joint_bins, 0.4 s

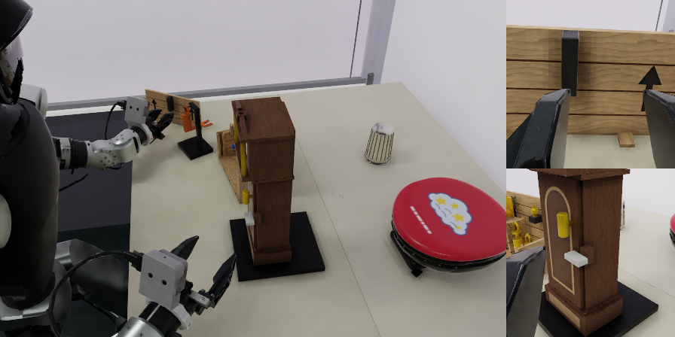R joints -7 -82 32 -7 80 -39 37, 285 -158 201, 63 76 14, 77 -64 0, 59. L joints 9 26 12 8 -33 -22 36, 210 427 73, 59 80 1, 80 -59 5, 34. Camera 280 -577 679, 12 77 -63, 99 -16 -1

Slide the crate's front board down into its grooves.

128 128 128 128 128 128 128 186 122 128 131 138 127 127 128 109
